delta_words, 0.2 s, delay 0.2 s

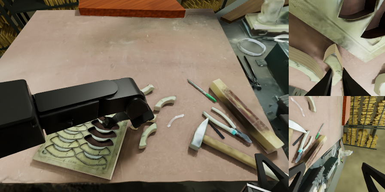R 228 268 94, -4 34 94, -1 -94 34, 99. L -3 477 245, 20 97 10, -44 0 90, 17. Camera 500, 0 81 58, 100 0 0

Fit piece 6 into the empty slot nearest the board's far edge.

R right 2 up 1 tipaway 0 L left 2 up 29 near 1 ccw 3 close 17
